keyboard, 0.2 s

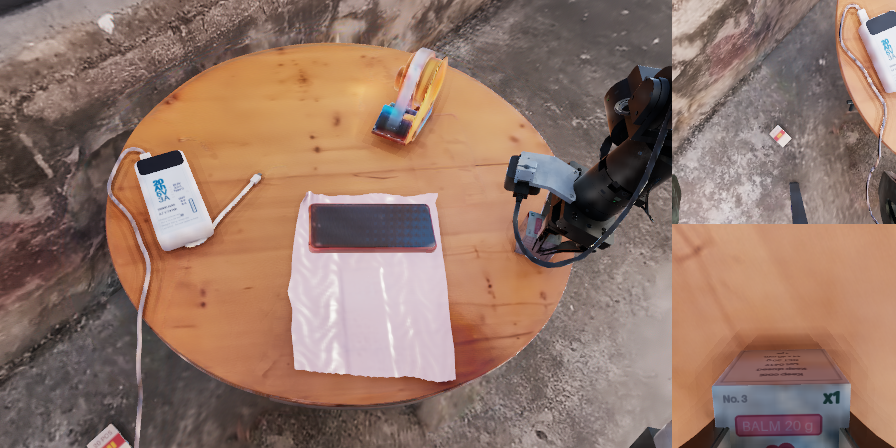R 298 504 355, -24 97 8, 37 1 93, 37. L -403 211 227, -3 88 47, 100 0 7, 98. Camera 529, 4 81 59, 100 -5 0

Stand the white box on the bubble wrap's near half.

R> x37
